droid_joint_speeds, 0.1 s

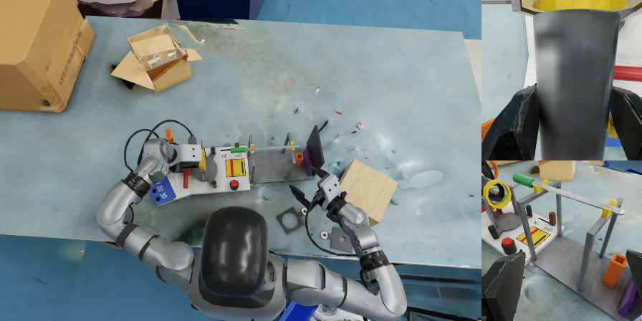R joints 18 -74 -14 -29 68 7 26, 268 -161 171, 68 68 -26, 71 -70 0, 79. L joints -76 79 -61 -8 -14 41 -66, 320 202 104, 25 -18 -95, -96 -15 -22, 51. Camera -30 9 983, 38 1 -92, 8 -100 2

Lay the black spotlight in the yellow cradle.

[0.00, 0.00, 0.00, 0.00, 0.00, 0.00, 0.00, 0.00, -0.07, -0.08, -0.03, -0.13, 0.09, 0.14, 0.02, 0.87]
